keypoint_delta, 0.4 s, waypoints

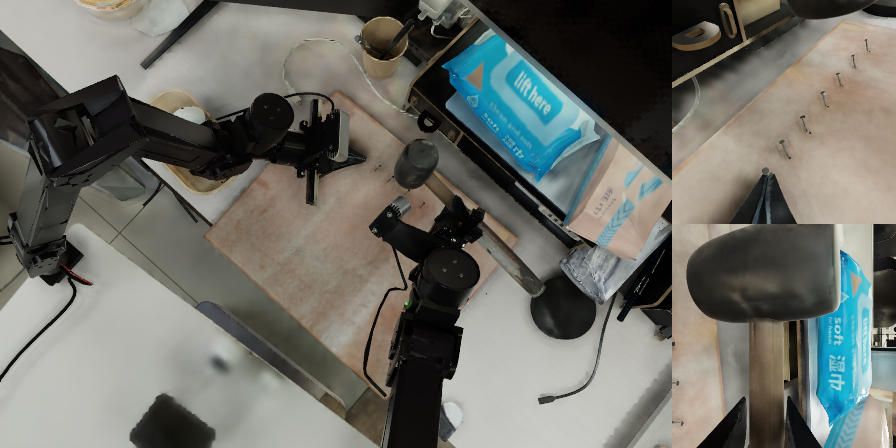R 168 879 183, 27 51 81, 41 -83 38, 20. L 38 995 288, 92 40 -4, -5 0 -100, 1. Camera 1022, 0 98 18, 100 0 0

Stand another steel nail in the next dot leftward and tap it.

R499500501509483507493516491 L499501501500500504500500495
